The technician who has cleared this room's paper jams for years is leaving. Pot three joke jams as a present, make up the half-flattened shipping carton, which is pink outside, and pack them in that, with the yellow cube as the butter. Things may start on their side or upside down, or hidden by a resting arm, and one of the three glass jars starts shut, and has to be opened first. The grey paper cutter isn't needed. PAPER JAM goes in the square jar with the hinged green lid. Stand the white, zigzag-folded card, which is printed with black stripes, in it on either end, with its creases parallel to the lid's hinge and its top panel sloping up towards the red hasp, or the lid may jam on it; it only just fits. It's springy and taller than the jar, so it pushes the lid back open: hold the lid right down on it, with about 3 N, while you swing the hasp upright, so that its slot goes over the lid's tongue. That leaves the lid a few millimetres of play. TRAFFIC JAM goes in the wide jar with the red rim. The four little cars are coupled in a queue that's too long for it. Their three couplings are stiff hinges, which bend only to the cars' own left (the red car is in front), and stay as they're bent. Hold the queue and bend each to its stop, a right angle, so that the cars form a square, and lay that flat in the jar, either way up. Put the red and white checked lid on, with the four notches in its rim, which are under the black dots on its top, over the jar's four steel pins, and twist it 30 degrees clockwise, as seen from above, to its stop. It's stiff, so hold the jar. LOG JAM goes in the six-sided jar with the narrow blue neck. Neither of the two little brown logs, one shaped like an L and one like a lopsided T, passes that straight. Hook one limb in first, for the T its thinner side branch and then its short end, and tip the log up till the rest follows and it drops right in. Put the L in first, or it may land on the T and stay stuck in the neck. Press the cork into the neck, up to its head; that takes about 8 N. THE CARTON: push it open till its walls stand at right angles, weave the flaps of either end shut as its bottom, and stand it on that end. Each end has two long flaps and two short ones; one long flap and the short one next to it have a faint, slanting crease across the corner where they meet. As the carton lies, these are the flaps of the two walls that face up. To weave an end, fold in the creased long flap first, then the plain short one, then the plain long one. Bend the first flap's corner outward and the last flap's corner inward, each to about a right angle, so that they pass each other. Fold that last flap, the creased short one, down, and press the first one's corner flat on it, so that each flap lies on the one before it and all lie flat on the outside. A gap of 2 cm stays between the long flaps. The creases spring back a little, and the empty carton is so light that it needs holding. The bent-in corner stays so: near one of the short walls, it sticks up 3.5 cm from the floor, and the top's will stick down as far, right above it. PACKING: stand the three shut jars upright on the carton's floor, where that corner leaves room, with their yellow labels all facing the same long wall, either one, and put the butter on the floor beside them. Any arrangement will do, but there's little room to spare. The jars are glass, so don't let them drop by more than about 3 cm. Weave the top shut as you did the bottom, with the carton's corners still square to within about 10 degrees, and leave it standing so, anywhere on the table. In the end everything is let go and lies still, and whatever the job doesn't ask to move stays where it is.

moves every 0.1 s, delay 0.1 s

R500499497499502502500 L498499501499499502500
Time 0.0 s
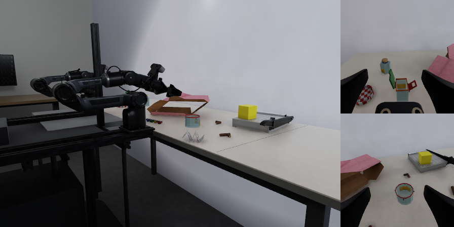C510 R506520523580528554553511416100 L415514651577515562562508422100

R500497494497503504500 L496498502497497503500
R502491491496506506500 L495493504496496504500
R505484488495508507500 L494486506495495505500
R508480483493511510500 L492484508491492507500
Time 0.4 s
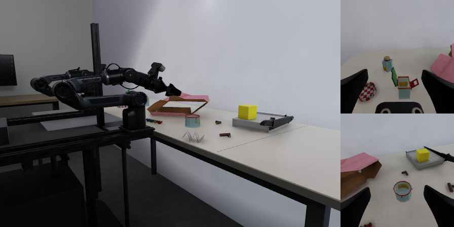C510 R507518521581534548548511413100 L413513652573521565565508424100

R509479479491513513500 L489485511488490509500
R510481478492514514500 L487487513485488511500
R510484478492514513500 L486488514483487512500
R506490485495509509500 L488490512485489510500
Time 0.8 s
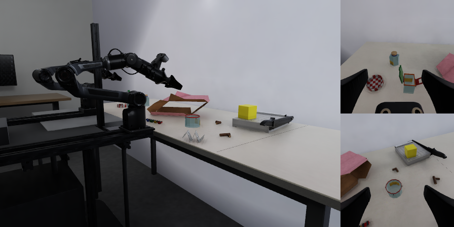C510 R509511514580549533533510406100 L409508656561538569573505432100

R503495491497505505500 L489492509488491508500
R502498495498502502500 L494496505493494504500
R502498497 L497498503496497502500
R502498497 L499498502
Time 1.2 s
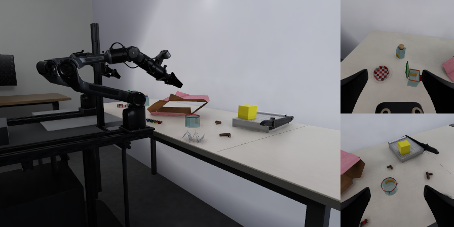C510 R510511512579553529529509405100 L406507657553549570578504438100

R502497498 L500498501
R502497498 L501497501
R502497498499501501500 L501497501
R502497498 L501497501499499500500
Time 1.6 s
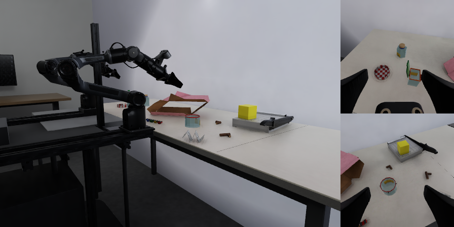C510 R510511512579554529528509405100 L406507657553549569578504438100

R502497498 L501497501
R502497498 L500497501
R502497499 L501497501
R502497499 L501497501498500500500
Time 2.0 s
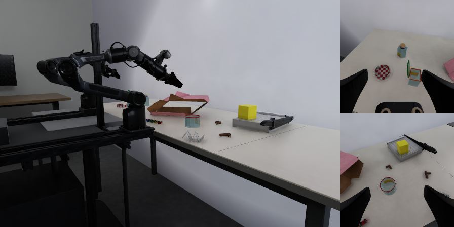C510 R510511512579554528528509404100 L405507658552549570579504439100

R502497498 L501497501
R502497498498501500500 L502497501
R502497498 L501497501
R502497498 L501497501499500500500
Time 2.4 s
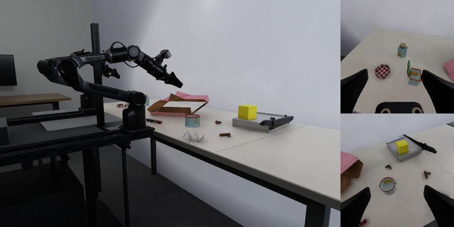C510 R510511512579554528528509404100 L405507658551550570579504439100

R502497498 L501497501
R502496499 L501497501
R502497499 L502497501
R502497498498501501500 L502497500499500500500
